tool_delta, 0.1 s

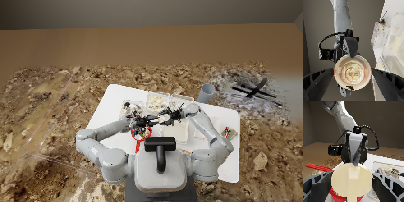R 31 1097 482, -97 17 -18, -18 0 98, 58. L 27 1097 482, 99 -4 14, 5 100 -7, 61. Camera 1302, -2 86 50, 100 2 0

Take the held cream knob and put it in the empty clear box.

R500500500500500500491 L499500500500500500512
